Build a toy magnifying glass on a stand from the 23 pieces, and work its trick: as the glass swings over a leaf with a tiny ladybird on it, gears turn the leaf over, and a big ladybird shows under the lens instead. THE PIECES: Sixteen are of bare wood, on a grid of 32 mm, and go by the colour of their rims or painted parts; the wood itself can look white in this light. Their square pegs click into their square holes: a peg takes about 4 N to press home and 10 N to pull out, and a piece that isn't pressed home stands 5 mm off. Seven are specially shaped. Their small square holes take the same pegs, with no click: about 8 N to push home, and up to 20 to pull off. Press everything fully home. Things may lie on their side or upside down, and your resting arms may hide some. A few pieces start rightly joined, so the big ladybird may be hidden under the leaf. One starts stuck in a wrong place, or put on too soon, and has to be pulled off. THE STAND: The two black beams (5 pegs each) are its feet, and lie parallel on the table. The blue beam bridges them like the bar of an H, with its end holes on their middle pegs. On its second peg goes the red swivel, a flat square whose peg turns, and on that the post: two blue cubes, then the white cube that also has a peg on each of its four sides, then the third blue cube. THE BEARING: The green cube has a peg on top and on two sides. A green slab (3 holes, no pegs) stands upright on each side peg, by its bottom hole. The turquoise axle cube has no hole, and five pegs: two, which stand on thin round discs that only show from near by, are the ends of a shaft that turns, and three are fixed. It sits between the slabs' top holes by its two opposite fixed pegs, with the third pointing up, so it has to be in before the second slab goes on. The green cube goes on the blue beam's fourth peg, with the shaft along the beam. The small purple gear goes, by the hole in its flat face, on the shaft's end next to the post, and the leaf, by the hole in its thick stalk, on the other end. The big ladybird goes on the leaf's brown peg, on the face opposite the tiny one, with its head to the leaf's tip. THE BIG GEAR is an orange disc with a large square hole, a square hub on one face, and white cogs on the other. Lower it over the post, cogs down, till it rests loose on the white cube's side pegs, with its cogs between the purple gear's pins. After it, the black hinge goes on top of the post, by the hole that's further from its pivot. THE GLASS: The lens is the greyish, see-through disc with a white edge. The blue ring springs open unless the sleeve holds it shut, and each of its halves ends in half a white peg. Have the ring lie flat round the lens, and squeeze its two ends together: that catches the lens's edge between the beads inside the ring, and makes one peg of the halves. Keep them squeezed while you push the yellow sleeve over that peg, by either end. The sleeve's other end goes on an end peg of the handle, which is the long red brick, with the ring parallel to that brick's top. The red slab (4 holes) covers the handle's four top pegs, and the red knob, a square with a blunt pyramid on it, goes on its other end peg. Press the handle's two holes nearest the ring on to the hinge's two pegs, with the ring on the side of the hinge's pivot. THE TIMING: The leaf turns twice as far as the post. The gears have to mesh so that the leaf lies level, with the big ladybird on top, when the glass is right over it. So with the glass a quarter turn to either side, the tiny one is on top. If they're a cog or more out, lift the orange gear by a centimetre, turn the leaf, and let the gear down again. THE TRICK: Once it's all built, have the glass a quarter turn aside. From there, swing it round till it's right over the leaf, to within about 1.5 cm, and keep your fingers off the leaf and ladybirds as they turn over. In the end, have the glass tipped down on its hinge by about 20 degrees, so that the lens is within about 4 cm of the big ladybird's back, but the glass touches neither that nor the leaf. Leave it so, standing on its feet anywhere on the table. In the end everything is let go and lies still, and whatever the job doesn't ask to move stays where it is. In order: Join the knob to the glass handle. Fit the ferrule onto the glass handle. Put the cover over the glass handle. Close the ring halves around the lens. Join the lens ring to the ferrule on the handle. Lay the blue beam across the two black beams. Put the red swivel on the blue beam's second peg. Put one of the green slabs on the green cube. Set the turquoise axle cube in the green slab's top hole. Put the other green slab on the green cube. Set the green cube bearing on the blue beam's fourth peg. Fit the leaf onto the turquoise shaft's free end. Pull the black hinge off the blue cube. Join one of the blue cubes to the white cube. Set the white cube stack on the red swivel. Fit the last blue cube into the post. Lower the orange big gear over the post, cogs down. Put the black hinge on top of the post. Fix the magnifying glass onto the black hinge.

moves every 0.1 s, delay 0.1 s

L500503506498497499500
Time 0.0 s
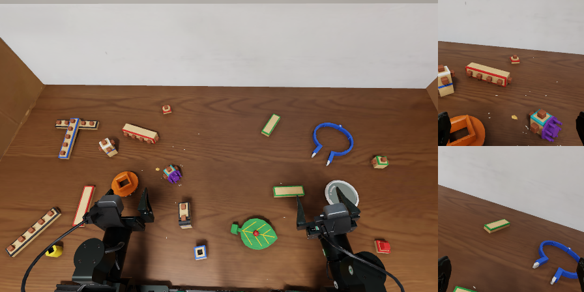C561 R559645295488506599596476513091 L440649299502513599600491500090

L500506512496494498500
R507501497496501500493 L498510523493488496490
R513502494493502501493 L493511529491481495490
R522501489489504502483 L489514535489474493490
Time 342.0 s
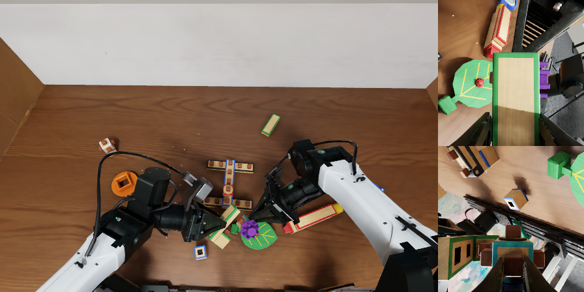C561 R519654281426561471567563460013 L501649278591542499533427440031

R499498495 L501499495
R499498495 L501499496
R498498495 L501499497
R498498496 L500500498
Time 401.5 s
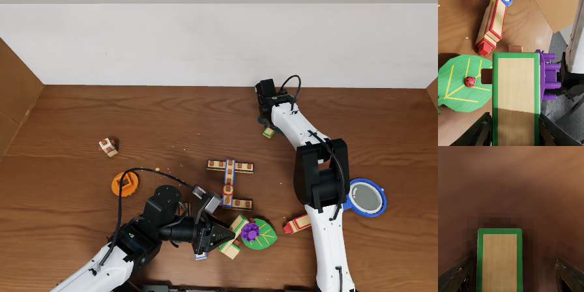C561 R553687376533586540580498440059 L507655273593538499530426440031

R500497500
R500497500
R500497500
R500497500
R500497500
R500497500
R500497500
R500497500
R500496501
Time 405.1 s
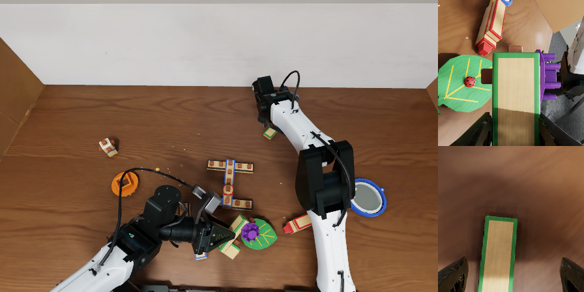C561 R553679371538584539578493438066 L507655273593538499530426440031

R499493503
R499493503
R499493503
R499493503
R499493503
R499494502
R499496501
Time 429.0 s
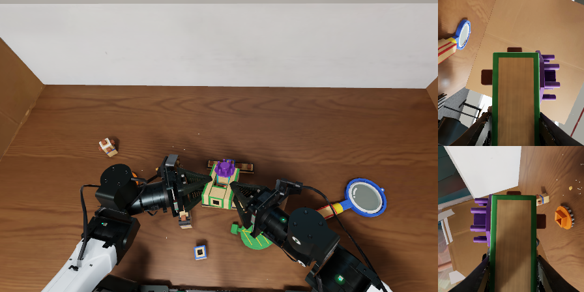C561 R506629292430523568498594465031 L495631296596511527500407536031

R454489463497471506490 L529487440501534495490
R455490463496471506490 L529488440500534496490
R454491462496471506490 L529488439500534496490
R467494473496479504490 L522493455498525497490
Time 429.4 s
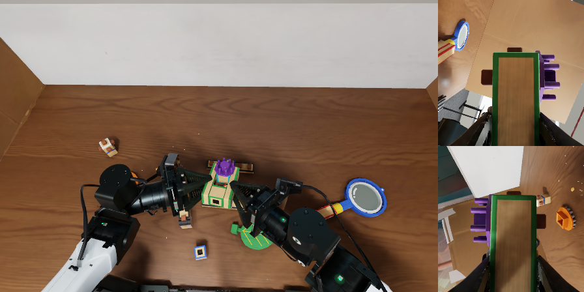C561 R506628293430522568498594467031 L495630296596510527500406534031

R480498484495487502490 L514498472497516499490
R490500492496493501490 L507502483496509500490
R500502499496499499490 L500504495496502501490
L500501495498502500490
R499496499 L501499495
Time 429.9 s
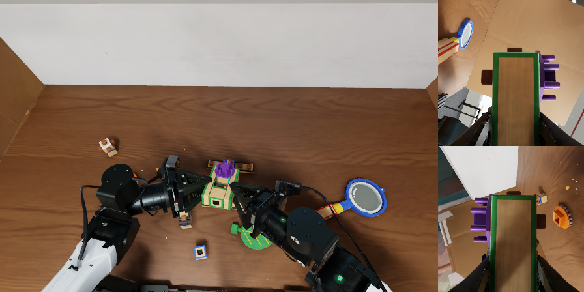C561 R506630292431525567498593463031 L495632295596512527501408538031

R499495500 L501498495
R499495500 L501498495
R498496500 L501498495
R499495500 L501498495
R499496500 L501498495
R499495500 L501498496
R499496500 L501498496
R499496500 L501498496
R498496500 L501498496
R499496500 L501498496
R499496500 L501498496
R499496500 L501498496500502500526
R499496500 L501498496500502500526
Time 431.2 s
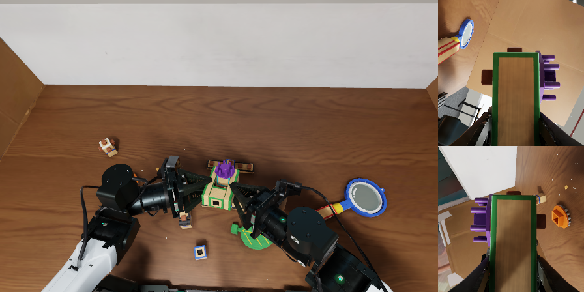C561 R506630292431525567498593463031 L495632295596512527501408539031

R499496500 L501498497501502500521
R503495504 L495499508501496500500
R504495505501504500490 L494500512501493501500
R505495506501505500490 L494501514501492501500
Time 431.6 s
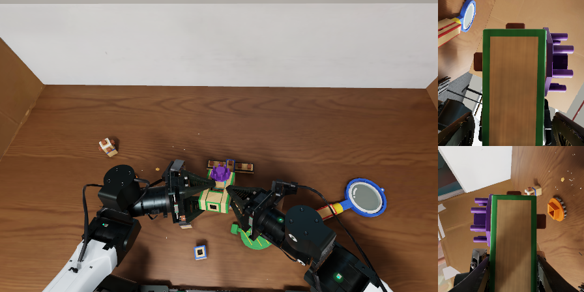C561 R504630291427527563501592462031 L497631290598511517503408540056

R506496506501505500490 L493501516501491501500
R505497506501505500490 L493501516501491501500
R505497506501505500490 L493501516501491501500
R505497506501505500490 L493501517501490502500
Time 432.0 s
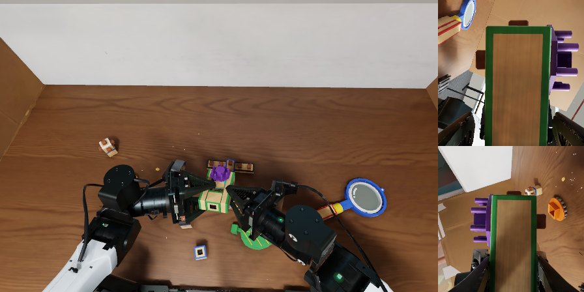C561 R504630291427527563501593462031 L497631290598510516503408540056

R505497506501505500490 L493501517501490502500
R505497506501505500490 L493501517502490502500
R505497506501504501490 L493501517502490501500
R505497506501504501490 L493501517502490501500
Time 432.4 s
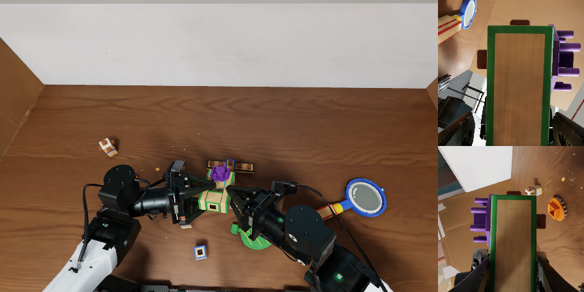C561 R504630291427527563501593462031 L497631290598511516504408540056

R505497505501504500490 L493501517502490502500
R505497505501504500490 L493502517501490502500
R505497505501504501490 L493502517501490502500
R505497505501504501490 L493502517501490502500
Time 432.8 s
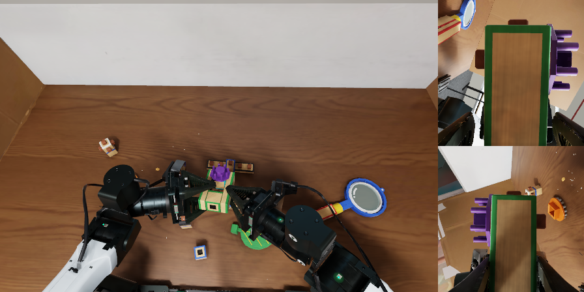C561 R504630291427527563501593462031 L497631290598510516503408539056

R505497505501504501490 L493502517501490502500
R505497505501504501490 L488500508501495501500
R505497505501504501490 L484498500500499500500
R505497505501504501490 L485497500
R505497505501504501490 L482495505504496500500
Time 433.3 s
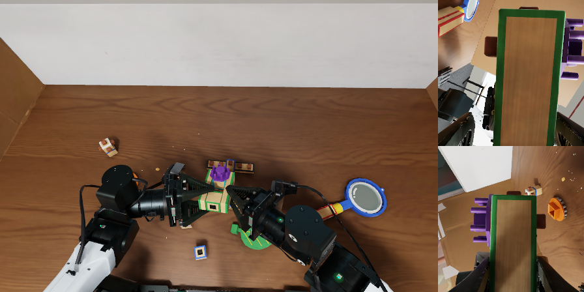C561 R504630291427527563501593462031 L495631287599510511505409542056

R505498505500504500490 L480496510504494501500
R504499504500503500490 L479496513505493502500
R503498503 L482494514506493502500
R502498502 L484490515509492502500
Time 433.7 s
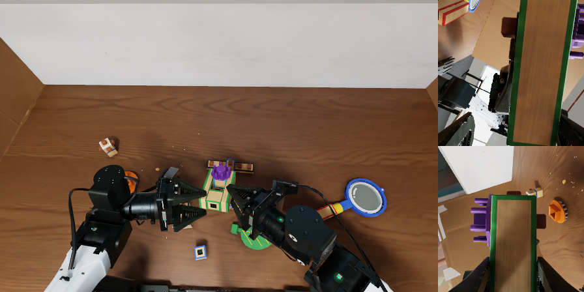C561 R504630291428527564501593463031 L491631284599510508505411546056

R502498502 L487489516509492502500
R503498502 L487491516509492502500
R502498502 L487492516508492502500
R502498502 L485493515507492503500
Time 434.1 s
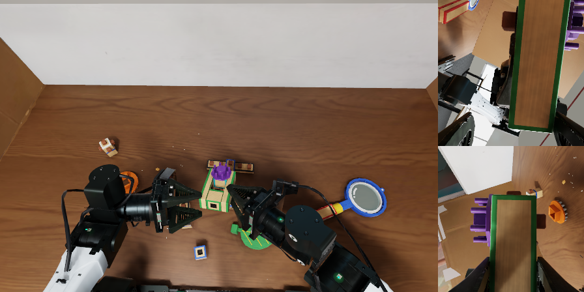C561 R504630291428527564501593463031 L489631283599509507505411544056

R502498502 L487493516507492503500
R502497502 L489493517509492503500
R502497502 L491493518509492503500
R502497502 L492494518507491503500
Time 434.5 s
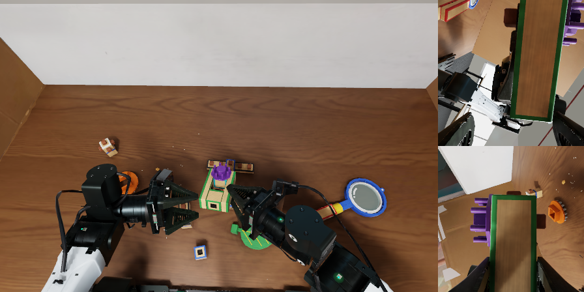C561 R504630291428527564501593463031 L487631283599508507504410544056

R502497502 L492494519506491503500
R502497502 L492494519505491503500
R502497502 L492495519505491503500
R502498502 L492495519505491503500
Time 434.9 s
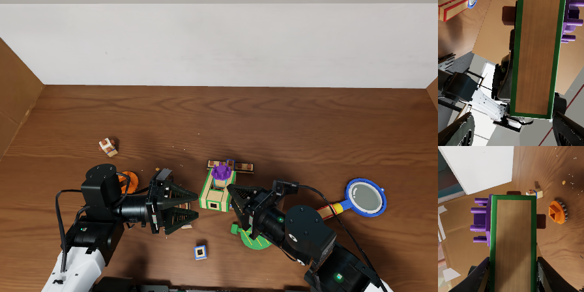C561 R505630291428527564501593463031 L487631283599508506504410543056

R502499501 L492495519505491504500
L492495519505490504500
L492495520506490504500
L492494520506490504500
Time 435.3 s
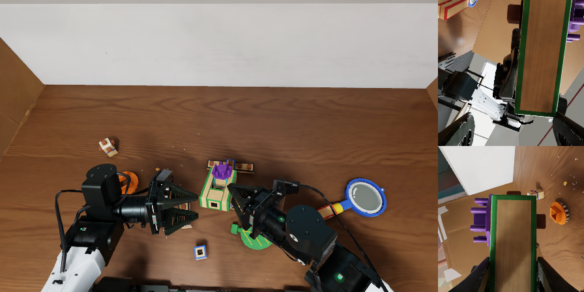C561 R505629292429526565500593463031 L487631282600508506505410544056

L492495520506490503500
L492495520506490504500
L492496519504490504500
L492497519503490503500
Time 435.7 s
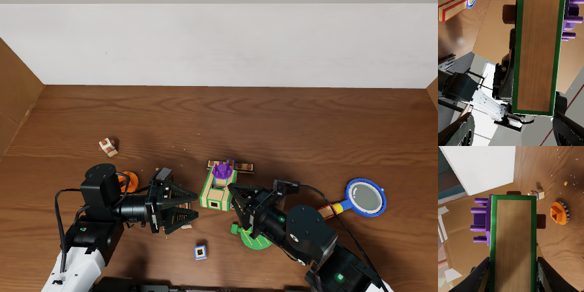C561 R505629292429526565500593463031 L487630282600508506504409542056

L492495520505490504500
L492496519504490504500
L500500500500500500500
L500500500500500500500
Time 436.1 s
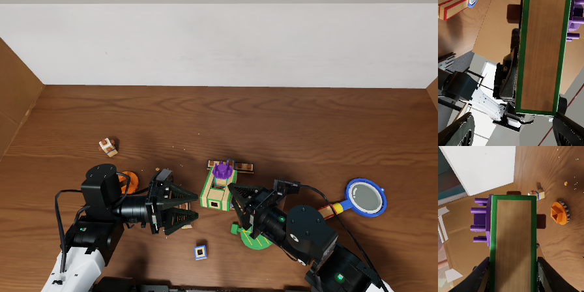C561 R505629292429526565500593463031 L487631282600508506504410543056

L498501503
L497503508500495502500
L496504511500493503500
L496505512500493503500
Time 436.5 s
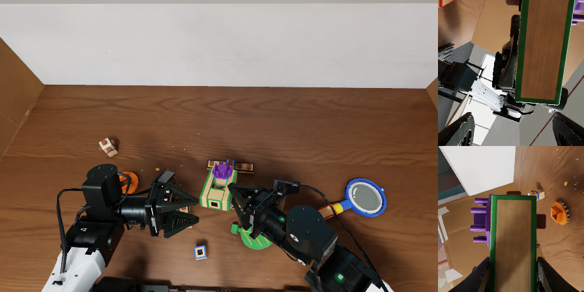C561 R505629292429526565500593463031 L488629280600505501504410543056

L496505512500493503500
L495505516501491504500
L493505519501489504500
L492505522502488505500
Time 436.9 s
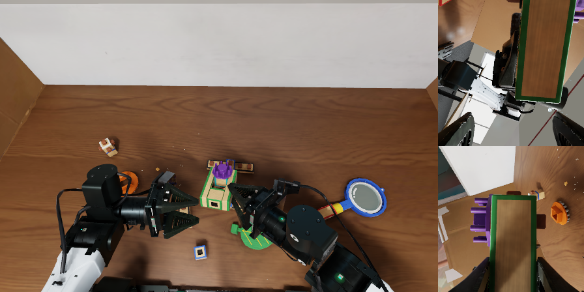C561 R505629292429526565500593463031 L488629279600505500504410543056

L491505524502486506500
L491505525503486506500
L491504525504486506500
L492503524504487505500
L492503523504488505500
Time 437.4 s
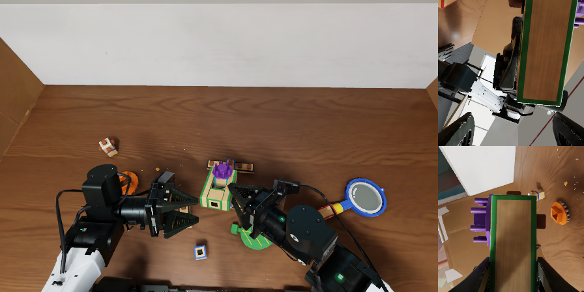C561 R505629292429526565500593463031 L488630280600506502504410544056

L492504522502488505500
L492504521501488505500
L492504522502488505500
L492504522502488505500
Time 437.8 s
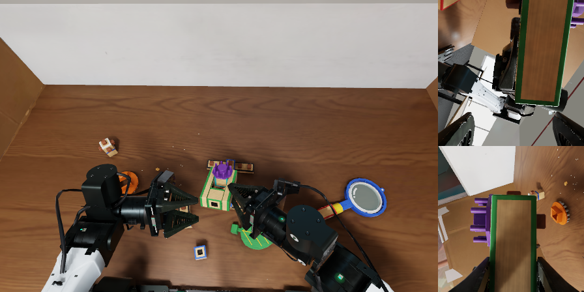C561 R505629292429526565500593463031 L488630280600506502504410543056

L492504522502488505500
L492504522502488505500
L492504522503488505500
L492504522502488505500
L494503519502490505500
L495502517502491504500
